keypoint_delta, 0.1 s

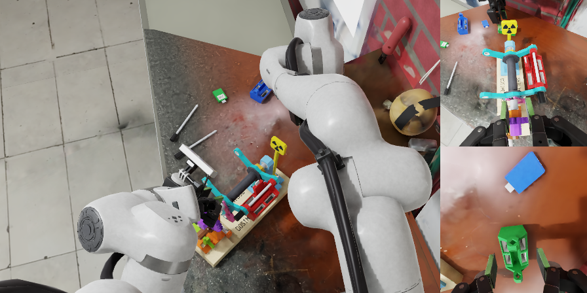R 251 1153 762, 13 97 -22, 86 0 50, 61. L -17 960 454, 52 70 49, 75 -10 -65, 28. Camera 1208, 0 86 51, 100 0 0

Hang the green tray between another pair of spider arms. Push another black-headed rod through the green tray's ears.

R500499500 L487490528500501501492501505
